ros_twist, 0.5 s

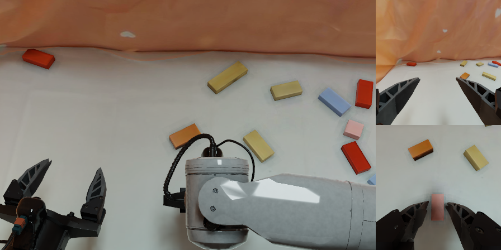R 344 -26 25, 31 0 -95, 2 -100 1, 43. L 354 193 125, 95 -16 -28, -16 -99 2, 79. Camera 94 0 793, 46 2 -89, 5 -100 0

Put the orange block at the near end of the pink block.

right_twist: {linear: {x: 0.119, y: 0.071, z: 0.064}, angular: {x: -0.05, y: -0.11, z: -1.03}}
right_gripper: {position: 0.044}
left_twist: {linear: {x: 0.000, y: 0.000, z: 0.000}, angular: {x: 0.00, y: 0.00, z: 0.00}}
left_gripper: {position: 0.079}
